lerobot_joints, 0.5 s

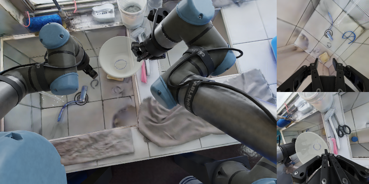R joints -58 -103 -120 -30 107 49, 501 -60 410, 10 38 -92, -24 -89 -40, 3. L joints -90 -118 -115 -37 85 -126, 539 157 277, 0 -5 -100, 81 59 -3, 55. Camera 226 2 1048, 23 -5 -97, -19 -98 0
{"right_j1.pos": -58.0, "right_j2.pos": -103.4, "right_j3.pos": -119.9, "right_j4.pos": -29.6, "right_j5.pos": 107.3, "right_j6.pos": 49.3, "right_grip.pos": 4, "left_j1.pos": -89.6, "left_j2.pos": -117.6, "left_j3.pos": -114.7, "left_j4.pos": -37.2, "left_j5.pos": 85.4, "left_j6.pos": -126.0, "left_grip.pos": 63}

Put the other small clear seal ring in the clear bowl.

{"right_j1.pos": -58.0, "right_j2.pos": -103.4, "right_j3.pos": -119.9, "right_j4.pos": -29.6, "right_j5.pos": 107.3, "right_j6.pos": 49.3, "right_grip.pos": 0, "left_j1.pos": -88.2, "left_j2.pos": -139.3, "left_j3.pos": -110.5, "left_j4.pos": -19.6, "left_j5.pos": 87.7, "left_j6.pos": -134.5, "left_grip.pos": 62}
